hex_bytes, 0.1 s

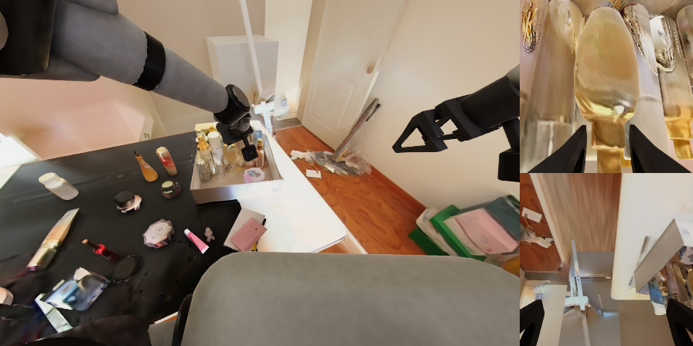R 315 195 282, -18 89 42, -92 0 -40, 89. L -107 338 499, -39 78 48, -78 0 -63, 31. Base. Camera 508, 0 71 70, 100 -1 0

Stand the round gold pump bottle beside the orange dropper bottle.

80080080080080080002380F8027FD800800800B80800800800
